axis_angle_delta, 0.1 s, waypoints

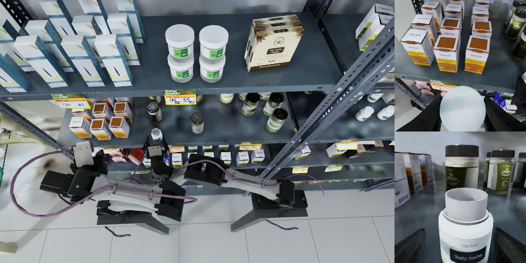R 296 200 20, 99 8 10, 8 -100 1, 62. L 157 383 183, 87 12 -48, 14 -99 1, 38. Camera -158 25 905, 48 -2 -88, -4 -100 0

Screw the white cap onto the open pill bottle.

right position: 0.4 -0.5 0.1; rotation: -0.46 0.52 -0.72 1.3; gripper: 3.1
left position: 0.0 -0.1 0.0; rotation: 0.20 0.24 -0.95 0.3; gripper: 2.4
